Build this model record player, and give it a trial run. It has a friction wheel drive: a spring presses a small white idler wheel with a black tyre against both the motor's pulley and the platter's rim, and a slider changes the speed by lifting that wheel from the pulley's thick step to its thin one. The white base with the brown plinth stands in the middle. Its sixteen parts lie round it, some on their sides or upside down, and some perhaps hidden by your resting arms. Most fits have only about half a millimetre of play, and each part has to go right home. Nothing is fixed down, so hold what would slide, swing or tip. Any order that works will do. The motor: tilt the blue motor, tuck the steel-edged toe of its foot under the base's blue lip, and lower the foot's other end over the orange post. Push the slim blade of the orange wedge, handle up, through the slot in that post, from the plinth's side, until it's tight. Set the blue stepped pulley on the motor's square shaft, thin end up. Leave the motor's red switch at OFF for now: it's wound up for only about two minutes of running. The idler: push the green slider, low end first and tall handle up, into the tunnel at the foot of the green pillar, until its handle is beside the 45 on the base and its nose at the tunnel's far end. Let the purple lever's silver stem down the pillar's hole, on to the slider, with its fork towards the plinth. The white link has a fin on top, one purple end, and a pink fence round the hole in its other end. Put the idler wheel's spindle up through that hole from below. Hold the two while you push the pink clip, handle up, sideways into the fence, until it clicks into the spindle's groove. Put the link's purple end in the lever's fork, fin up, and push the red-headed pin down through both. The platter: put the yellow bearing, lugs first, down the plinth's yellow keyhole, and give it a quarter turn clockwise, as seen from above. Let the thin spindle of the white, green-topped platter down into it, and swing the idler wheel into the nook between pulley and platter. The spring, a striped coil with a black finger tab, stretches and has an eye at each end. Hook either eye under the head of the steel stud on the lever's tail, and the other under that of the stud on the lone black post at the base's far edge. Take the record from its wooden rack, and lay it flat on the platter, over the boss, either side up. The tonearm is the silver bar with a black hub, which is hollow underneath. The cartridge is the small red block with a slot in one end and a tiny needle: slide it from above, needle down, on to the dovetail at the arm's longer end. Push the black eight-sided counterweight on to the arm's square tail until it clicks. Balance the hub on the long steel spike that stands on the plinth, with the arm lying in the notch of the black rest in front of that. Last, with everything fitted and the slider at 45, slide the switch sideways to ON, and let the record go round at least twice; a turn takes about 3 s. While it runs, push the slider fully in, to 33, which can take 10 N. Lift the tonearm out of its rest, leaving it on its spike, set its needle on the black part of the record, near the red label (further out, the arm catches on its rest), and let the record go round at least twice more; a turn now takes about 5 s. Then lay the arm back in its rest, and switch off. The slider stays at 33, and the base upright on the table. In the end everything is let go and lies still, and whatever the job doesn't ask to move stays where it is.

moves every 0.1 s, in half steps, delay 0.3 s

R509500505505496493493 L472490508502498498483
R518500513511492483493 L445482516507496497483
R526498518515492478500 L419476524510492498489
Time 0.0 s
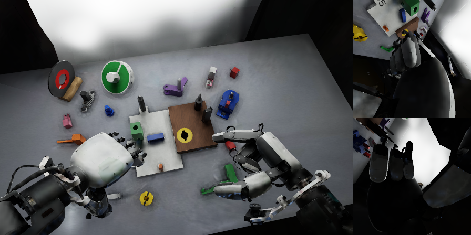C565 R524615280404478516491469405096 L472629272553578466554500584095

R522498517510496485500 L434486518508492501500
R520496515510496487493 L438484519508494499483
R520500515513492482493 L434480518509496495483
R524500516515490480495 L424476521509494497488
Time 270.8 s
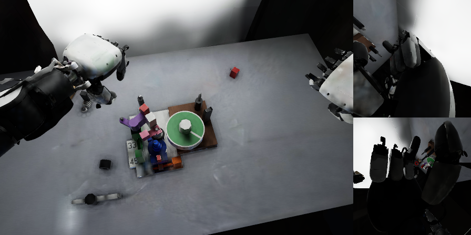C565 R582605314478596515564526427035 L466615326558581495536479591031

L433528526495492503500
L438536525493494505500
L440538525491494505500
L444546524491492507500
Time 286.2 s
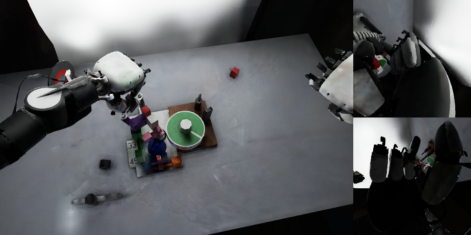C565 R582605314478596515564526427035 L471631325546586480554491584012

L503506505498500502492
L504508503495500503492
L505508505
L503508505498498502492
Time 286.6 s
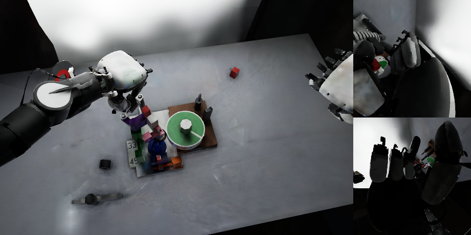C565 R582605314478596515564526427035 L471632326543587476554496584012

L502508502
L502506500
L500500500
hold
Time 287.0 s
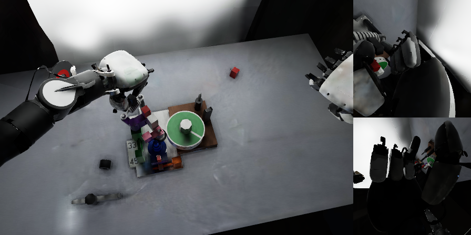C565 R582605314478596515564526427035 L472632326542587474554499584012

hold
hold
L494502499
L492504497
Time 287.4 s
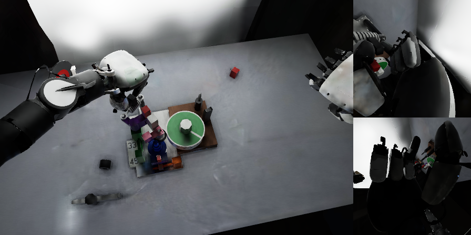C565 R582605314478596515564526427035 L472632326542587473554500584012

L492504497500500502515
L494504497500500502515
L494504499500500502510
L494502499500498500506
L494504497500498500505
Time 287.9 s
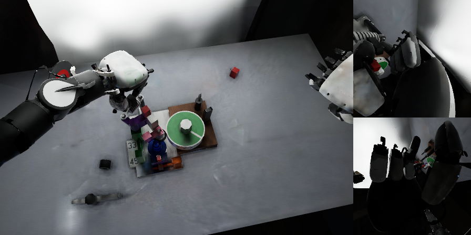C565 R582605314478596515564526427035 L472632326542587474554499584012

L494504497
hold
hold
hold
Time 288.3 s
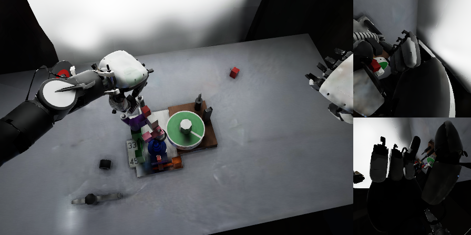C565 R582605314478596515564526427035 L471632326541587474554499584016

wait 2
L502484500
L502466502
L495450503501496496500
L487444506503492492500
L469464507504480488500
L454486507502472484500
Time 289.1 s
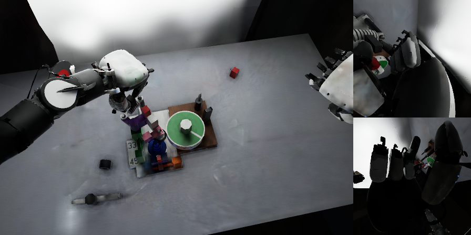C565 R582605314478596515564526427035 L472630326542587473554500584017

L444498510502468484500
L441506505500466484500
L443504505500464484500
L443504505502464484500
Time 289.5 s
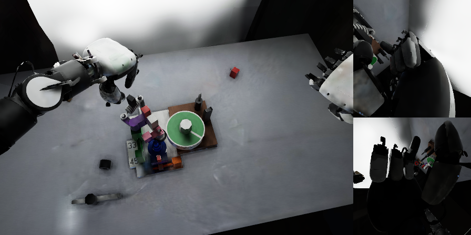C565 R582605314478596515564526427035 L469623327552583480543494590017

L443504505502466486500
L445504506502466486500
L445504506502464488500
L445504506502464488500
